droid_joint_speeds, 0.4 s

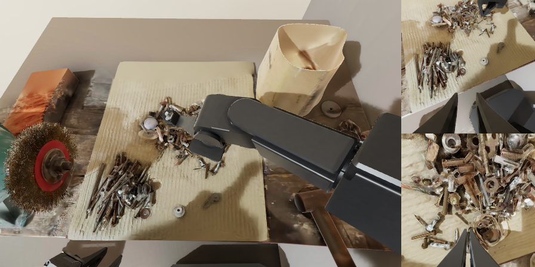R joints -70 -7 101 -38 -69 16 63, 548 79 35, 15 0 -99, 92 -35 14, 3. L joints 39 -72 -82 136 64 43 -24, 317 242 137, 64 -28 -72, -41 -91 0, 23. Camera 355 109 507, 42 -2 -91, 0 -100 1

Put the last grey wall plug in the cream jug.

[-0.21, 0.27, -0.21, -0.47, -0.20, -0.48, 0.28, 1.00, 0.00, 0.00, 0.00, 0.00, 0.00, 0.00, 0.00, 0.76]
